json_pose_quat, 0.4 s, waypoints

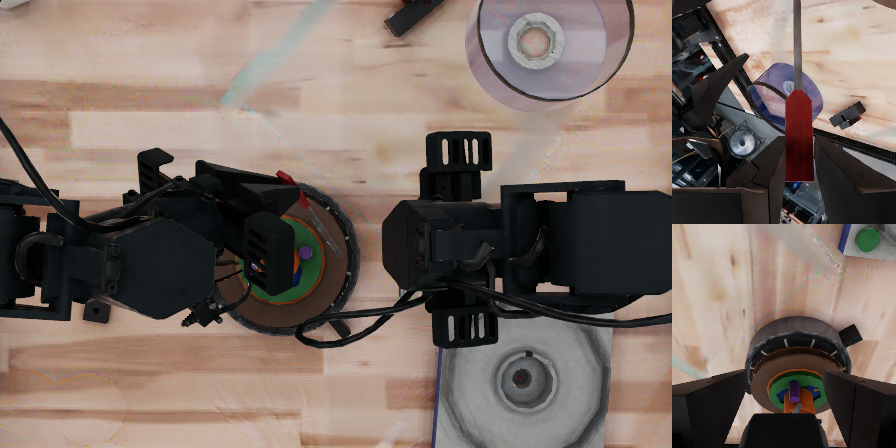R -8 -80 176, 0 33 -94, -100 -4 -1, 52. L 33 50 240, 30 -72 -63, 39 70 -61, 14. Camera 4 6 856, 0 0 -100, 1 -100 0
{"right": {"position": [-0.008, -0.080, 0.176], "rotation": [0.122, -0.713, 0.681, 0.118], "gripper": 0.052}, "left": {"position": [0.033, 0.050, 0.240], "rotation": [0.220, 0.125, 0.894, -0.370], "gripper": 0.014}}

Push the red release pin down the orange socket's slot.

{"right": {"position": [-0.008, -0.079, 0.176], "gripper": 0.051}, "left": {"position": [-0.031, 0.069, 0.285], "rotation": [0.357, 0.474, 0.757, -0.274], "gripper": 0.000}}
